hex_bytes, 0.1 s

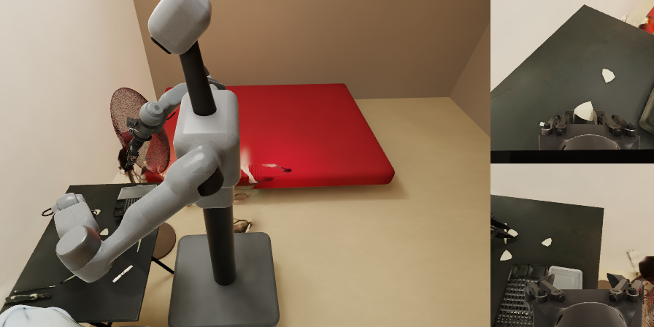R -544 946 979, -54 83 -14, -22 2 98, 89. L -673 1065 726, -30 88 36, 78 1 63, 35. Camera 1113, 0 69 72, 100 0 0

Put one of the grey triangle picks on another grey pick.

8008008008008008000006F88717CB89681171BAB3
